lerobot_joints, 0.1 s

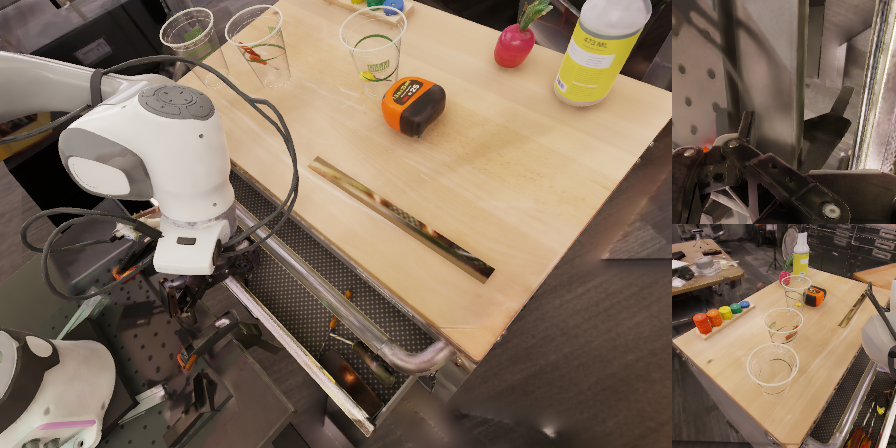R joints -85 -79 112 -155 81 100 34, 221 -37 -99, -43 -6 -90, 90 1 -44, 86. Camera 320 -372 451, 20 46 -86, 71 -68 -20
{"j1.pos": -84.5, "j2.pos": -78.6, "j3.pos": 111.8, "j4.pos": -155.5, "j5.pos": 81.3, "j6.pos": 99.6, "j7.pos": 33.8, "grip.pos": 99}

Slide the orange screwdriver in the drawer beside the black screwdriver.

{"j1.pos": -85.4, "j2.pos": -78.9, "j3.pos": 111.9, "j4.pos": -155.4, "j5.pos": 81.4, "j6.pos": 99.5, "j7.pos": 32.8, "grip.pos": 99}
